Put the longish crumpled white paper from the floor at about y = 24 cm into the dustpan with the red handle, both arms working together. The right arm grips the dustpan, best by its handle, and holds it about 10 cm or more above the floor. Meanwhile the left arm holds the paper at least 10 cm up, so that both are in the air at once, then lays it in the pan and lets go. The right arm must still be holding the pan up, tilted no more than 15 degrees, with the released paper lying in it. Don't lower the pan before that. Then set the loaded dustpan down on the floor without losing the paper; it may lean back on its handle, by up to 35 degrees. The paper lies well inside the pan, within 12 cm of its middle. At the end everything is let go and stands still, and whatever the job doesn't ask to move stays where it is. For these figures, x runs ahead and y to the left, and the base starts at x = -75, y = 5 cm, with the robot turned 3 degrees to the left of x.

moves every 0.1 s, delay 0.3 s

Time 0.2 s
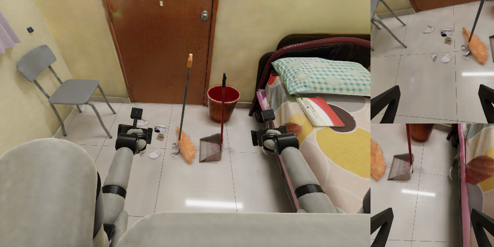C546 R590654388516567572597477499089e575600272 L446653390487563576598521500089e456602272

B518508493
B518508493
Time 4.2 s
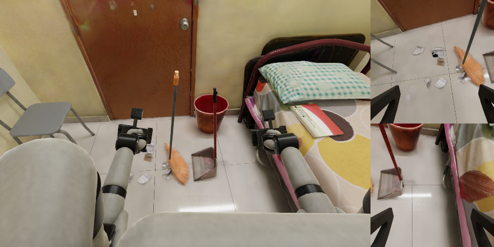C546 R590655388516567572597477499089e575600272 L446653390487563576598521500089e456602272

B517507493
B517507493
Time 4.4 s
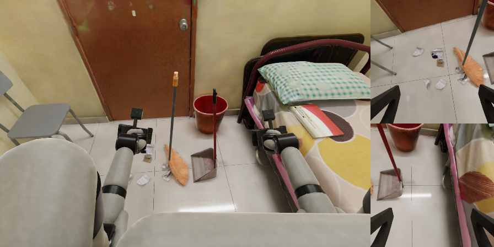C546 R590655388516567572597477499089e575600272 L446653390487563576598521500089e456602272

B517507493
B518508493
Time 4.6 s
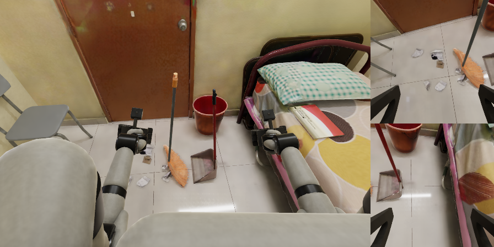C546 R590655388516567572597477499089e575600272 L446653390487563576598521500089e456602272

B518508493
B518508494
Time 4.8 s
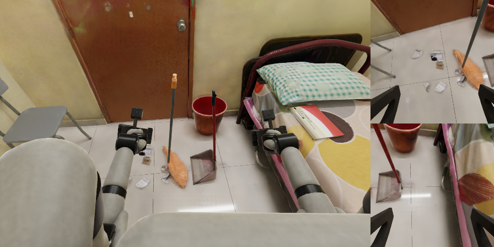C546 R590655388516567572597477499089e575600272 L446653390487563576598521500089e456602272

B518508494
B518508493
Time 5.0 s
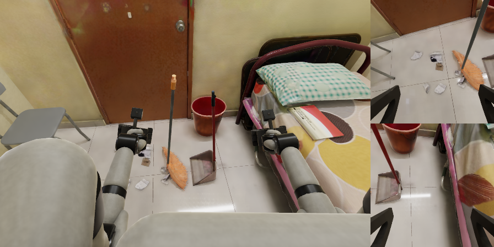C546 R590655388516567572597477499089e575600272 L446653390487563576598521500089e456602272

B518508493
B518507493
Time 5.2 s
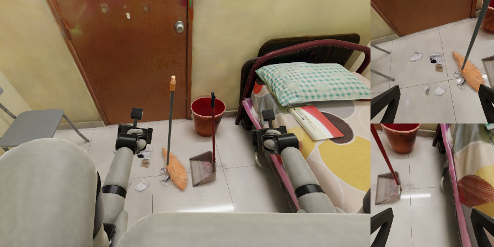C546 R590655388516567572597477499089e575600272 L446653390487563576598521500089e456602272

B518507493
B517507493
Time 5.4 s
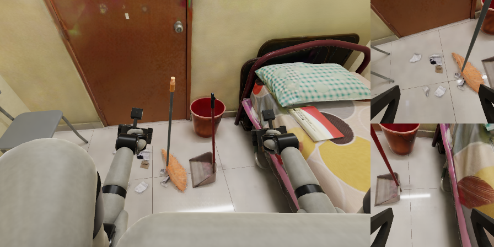C546 R590655388516567572597477499089e575600272 L446653390487563576598521500089e456602272

B517508494
B517508494
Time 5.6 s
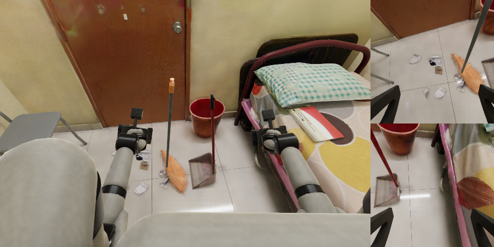C546 R590655388516567572597477499089e575600272 L446653390487563576598521500089e456602272

B517508493
B518508493
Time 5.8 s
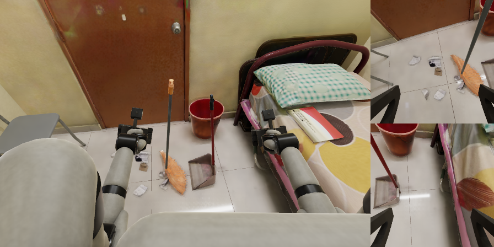C546 R590655388516567572597477499089e575600272 L446653390487563576598521500089e456602272

B518508493
B518507493
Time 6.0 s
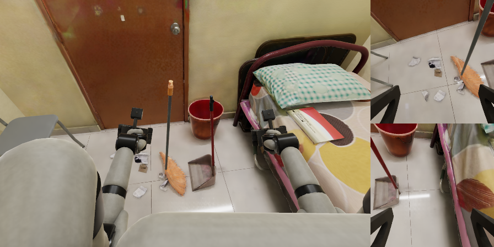C546 R590655388516567572597477499089e575600272 L446653390487563576598521500089e456602272

B518507494
B518507494
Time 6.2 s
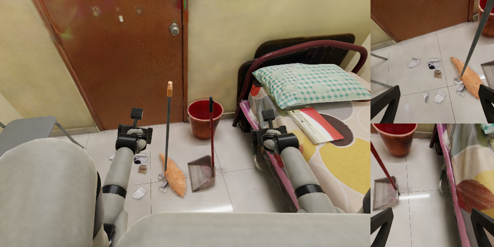C546 R590655388516567572597477499089e575600272 L446653390487563576598521500089e456602272

B517508493
B517508493
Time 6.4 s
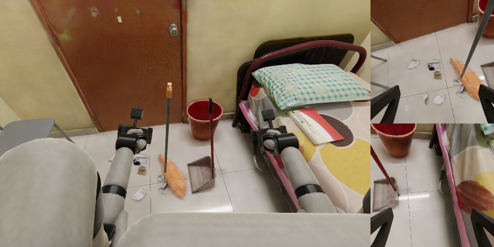C546 R590655388516567572597477499089e575600272 L446653390487563576598521500089e456602272

B517508493
B518508493
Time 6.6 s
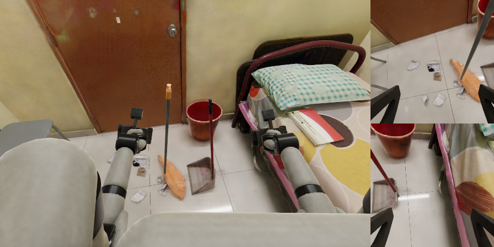C546 R590655388516567572597477499089e575600272 L446653390487563576598521500089e456602272

B518508494
B518508493
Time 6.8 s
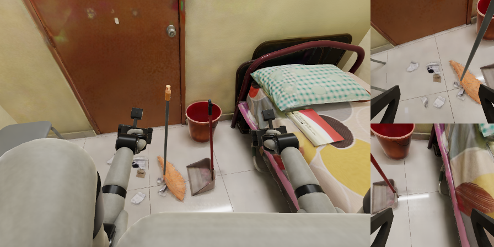C546 R590655388516567572597477499089e575600272 L446653390487563576598521500089e456602272

B518507493
B517507493
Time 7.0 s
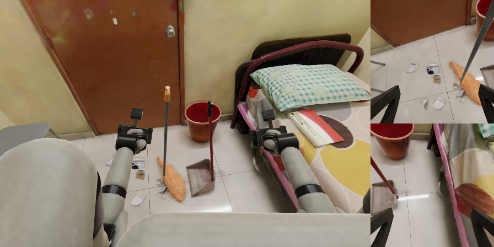C546 R590655388516567572597477499089e575600272 L446653390487563576598521500089e456602272

B517507493
B517508494
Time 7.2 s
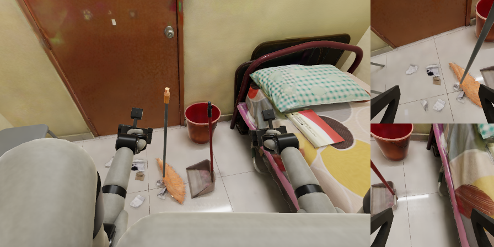C546 R590655388516567572597477499089e575600272 L446653390487563576598521500089e456602272

B518508494
B518508493
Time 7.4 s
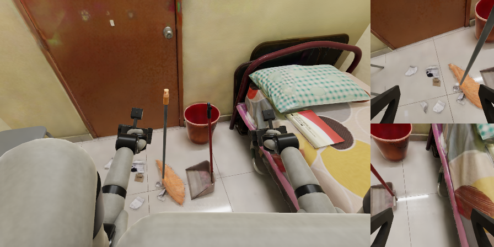C546 R590655388516567572597477499089e575600272 L446653390487563576598521500089e456602272

B518508493
B518508493
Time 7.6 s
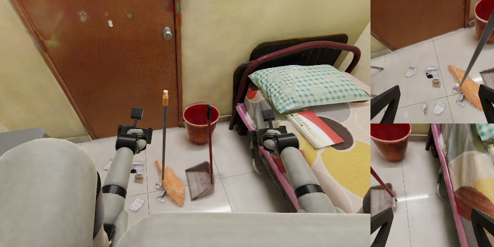C546 R590655388516567572597477499089e575600272 L446653390487563576598521500089e456602272

B517507493
B517507493
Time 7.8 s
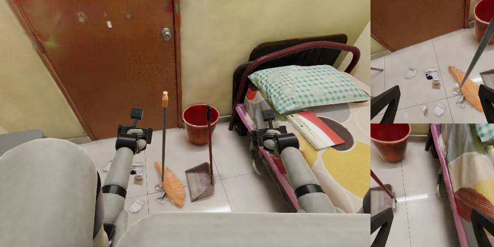C546 R590655388516567572597477499089e575600272 L446653390487563576598521500089e456602272

B517507494
B517508494
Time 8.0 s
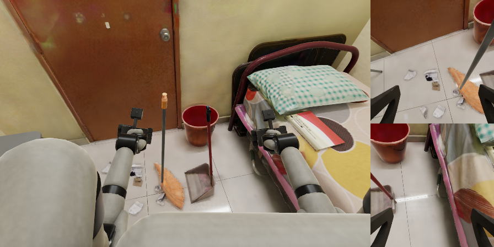C546 R590655388516567572597477499089e575600272 L446653390487563576598521500089e456602272

B518508493
B518508493
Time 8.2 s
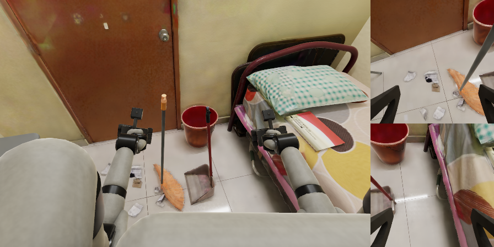C546 R590655388516567572597477499089e575600272 L446653390487563576598521500089e456602272

B518508493
B518508493
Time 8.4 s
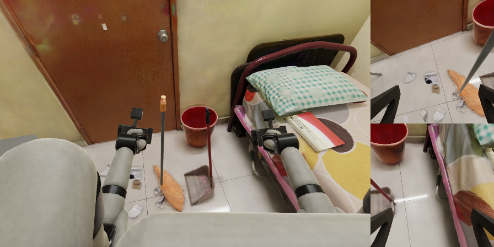C546 R590655388516567572597477499089e575600272 L446653390487563576598521500089e456602272

B517508494
B517508494
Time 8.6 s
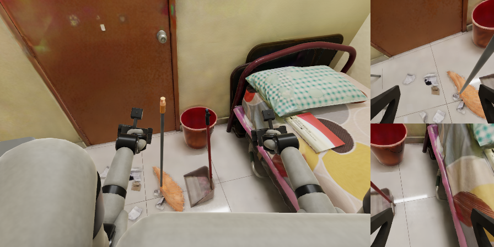C546 R590655388516567572597477499089e575600272 L446653390487563576598521500089e456602272

B513506495
B508504497
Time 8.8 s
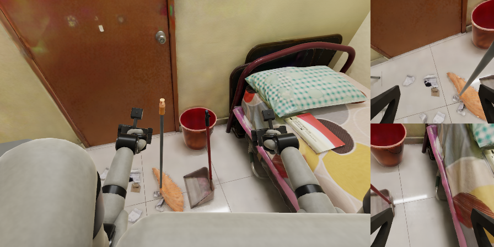C546 R590655388516567572597477499089e575600272 L446653390487563576598521500089e456602272

hold
hold
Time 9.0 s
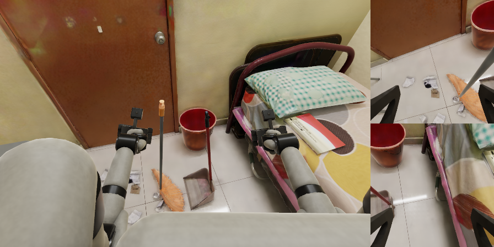C546 R590655388516567572597477499089e575600272 L446653390487563576598521500089e456602272

hold
hold
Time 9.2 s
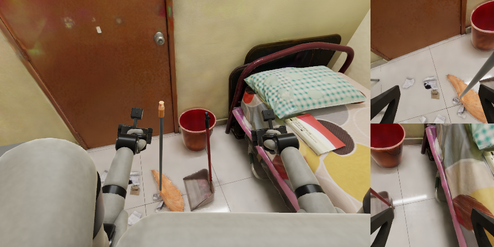C546 R590655388516567572597477499089e575600272 L446653390487563576598521500089e456602272

R497503501501499500500 L500515498499501500500
R494506502502498501500 L501530496499502499500
R492507503503498501500 L502536494498503499500
R491511502502497501500 L504535494498503499500
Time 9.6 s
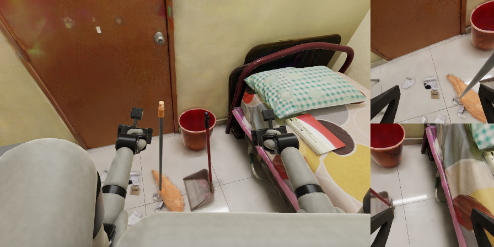C546 R590654388516567573597477499089e575600272 L446654390487563576598521500089e456601273

R488512502503496502500 L504535496499503499500
R487513502503496502500 L505535497499503498500
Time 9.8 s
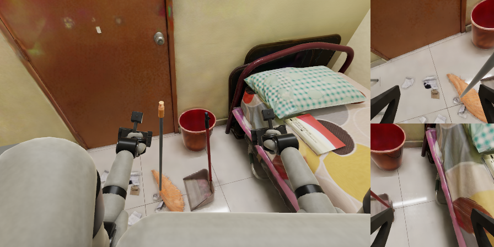C546 R589655389515565575597478499089e575600272 L445662389488565575598520498089e456601273

R491509501 L504519501
R490510501502498501500 L503518501500502499500
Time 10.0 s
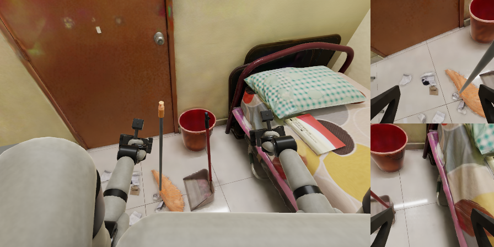C546 R587656390513563576598479501089e574601272 L446670387490566574598520496089e457601274

R489509503503497501500 L501523502500503499500
R487512503503496502500 L502534497498503499500
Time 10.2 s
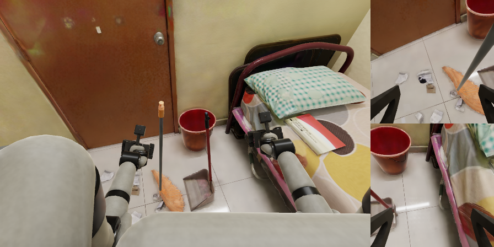C546 R585658390511562577598480502089e574601272 L447677385492568573598519493089e458600277

R491508502502497501500 L503520499
R491508502502497501500 L507519501500502498500
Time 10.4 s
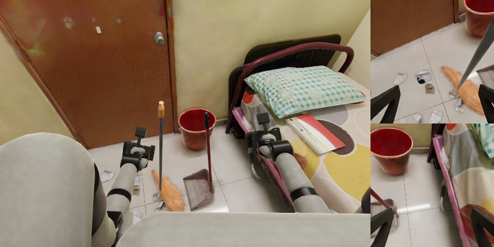C546 R584660391510561579598480503089e573601272 L447680386493567574598519492089e459599281

R489508504503497501500 L505521506501503499500
R486512504504496502500 L503536500499503499500
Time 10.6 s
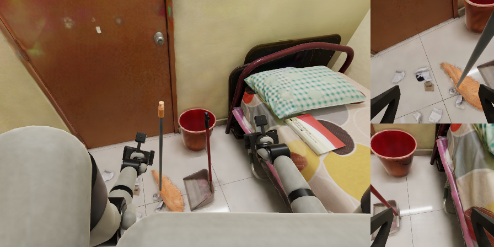C546 R582662391508560580598481505089e572601272 L446689382494570571598518491089e461597285

R491514500502497501500 L503527498
R492517499502497502500 L510527497499503497500
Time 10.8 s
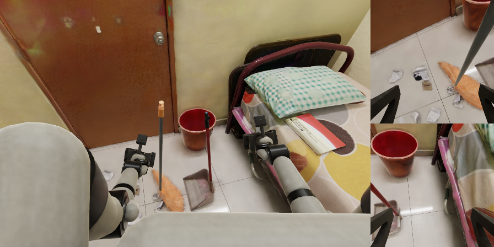C546 R581660392506559581598481506089e572601272 L447687385495568573598518489089e462595287

R494509500 L511516503501503498500
R491508503503497501500 L503523500500502499500e508523501
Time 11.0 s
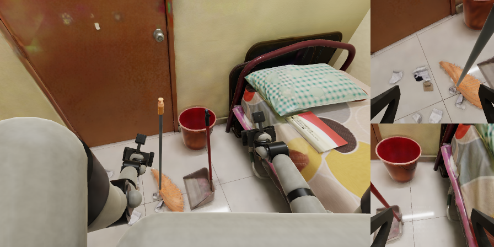C546 R578657393504556583598482508089e572601271 L445690383495570571598518488089e463592291

R493508501 L500518500e507518501
R491513500501498502500 L501523499500502499500e507522501
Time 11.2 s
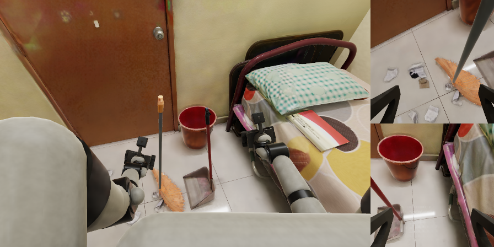C546 R577655393502555583598483509089e573601271 L448691383499570571598516485089e464593291

R494511499 L506516503
R496508500 L506510504
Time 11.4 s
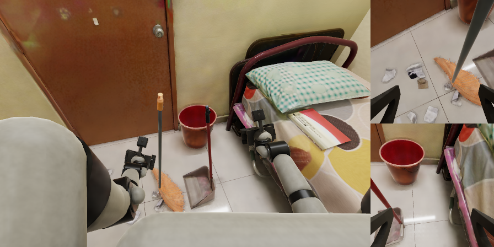C546 R576652394501553585598482510089e573601270 L446691382498571570597517485089e465593291

R494510500501498501500 L503516499500501500500
R494508500 L501515500
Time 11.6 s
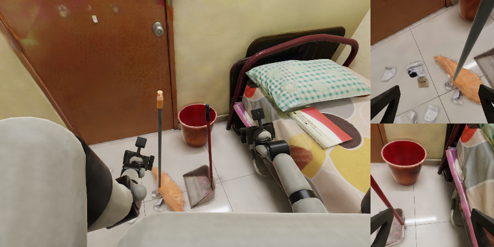C546 R575650394500553585598484510089e573601270 L448691382500571571597516484089e466592292

R491511501502497502500 L502524497499502499500
R493511500 L501520499
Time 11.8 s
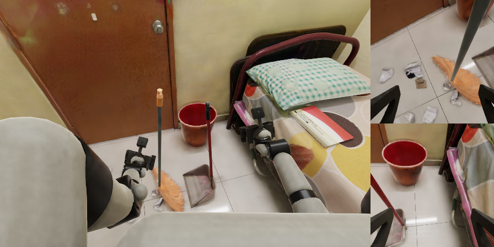C546 R574649394500552585598484511089e573602270 L448691382500571571597516483089e466593292

R491512501502497501500 L501526496499502499500
R493510500 L500520498
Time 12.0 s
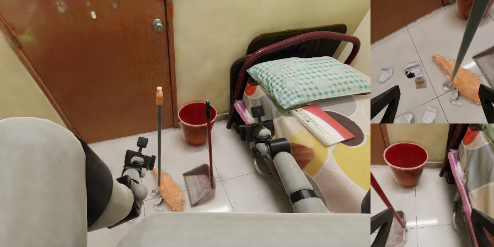C546 R573647395498551586598484512089e574602269 L448692382501571570597516483089e466593292

R495509499 L499514498
R494511499501498501500 L500519495499502500500
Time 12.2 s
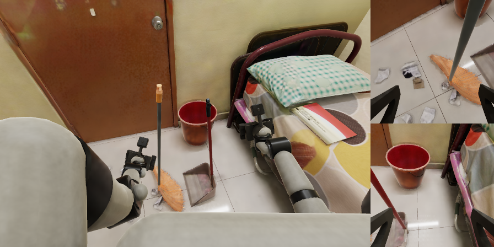C546 R572645395497550587598484512089e574602269 L449692382502571570597515482089e466593292

R494507500 L501517498
R491510501502497502500 L501527494499502500500
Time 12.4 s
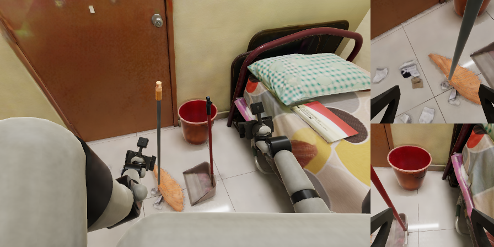C546 R571643395496549587598484513089e574602269 L449692382503571570597515481089e466593292

R493510500 L500521497
R491513500501498502500e497524498 L501527494499502499500
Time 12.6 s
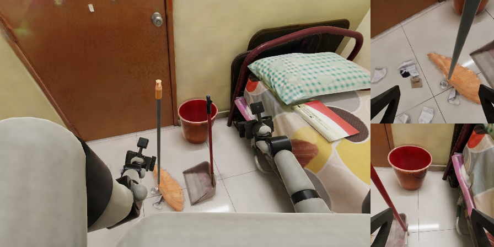C546 R570641396495547588598484514089e574602268 L449693381503572569597514480089e466593291

R493511500 L500520498
R497509500 L500513500
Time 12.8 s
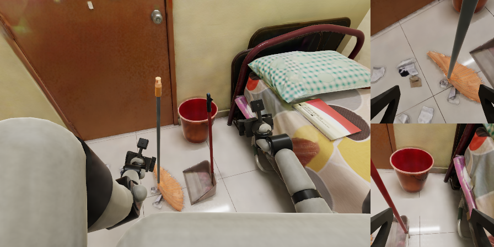C546 R569638396493546589598485515089e575602268 L449693380504572569597514480089e466593291

R495509501501498500500 L502518497499502500500
R495506501 L502517498
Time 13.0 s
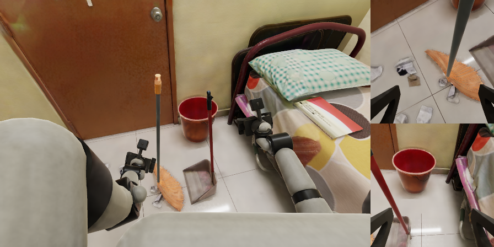C546 R567637396491546589598486517089e574602268 L449694380505573569597514479089e465593291

R493509502502498501500 L502525495498503499500
R494508501 L500520497
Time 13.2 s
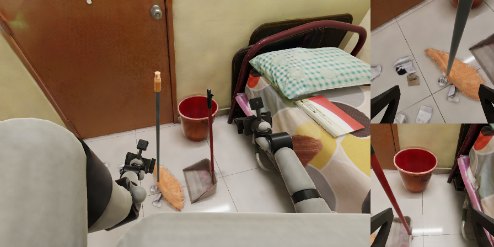C546 R567636396491545589598487517089e574602268 L449694380505573568597514478089e465594291

R491511502502497501500 L500527495
R493509501502497501500 L500520498
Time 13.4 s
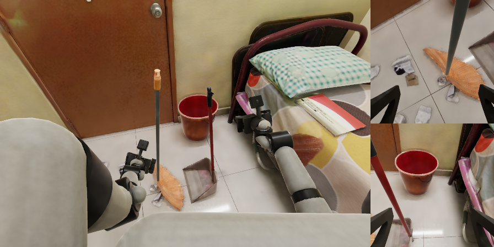C546 R566633397490544589598487518089e574602268 L450694379506573568596513477089e465593291

R495508500 L501514499
R494507501501498501500 L501519496499502500500
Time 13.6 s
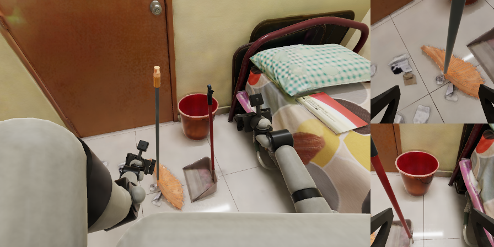C546 R565631397489543590597487518089e574602268 L449695379507574567596513476089e465594291

R494504501 L500516500
R491510502502497502500 L501525497499502499500
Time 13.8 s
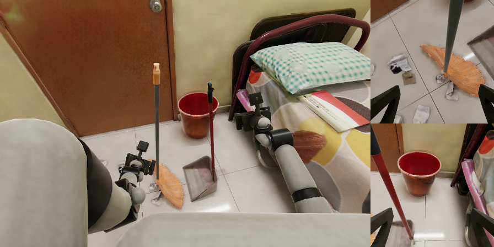C546 R564630397488542590597487519089e574602268 L449696378507574567596513475089e465594290

R494509501 L500520499
R491511502502497501500 L500526496499502500500
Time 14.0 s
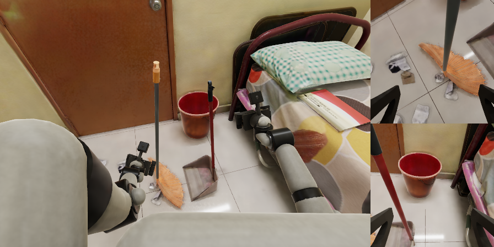C546 R563627398487541590597487520089e575602268 L450696377508574566596512474089e465594290

R493506502 L499519498
R495507500 L499513499
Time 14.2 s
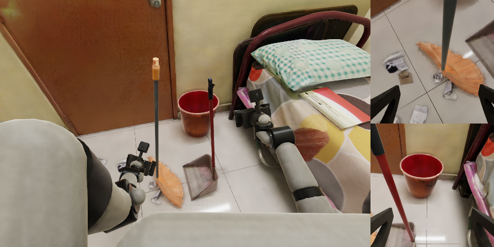C546 R562626398485540590597488521089e575602268 L450696377510575566596511473089e465594290

R494508501502498501500 L500518496499502499495
R494505502 L500517498499502499495
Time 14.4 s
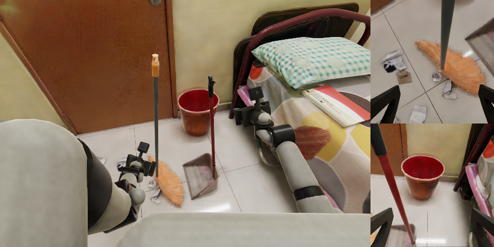C546 R561623398484539591597488523089e575601268 L450697377510575566596511473089e465593290

R491509502502498502500 L500525496499502500500
R492506501502498502500 L500519499
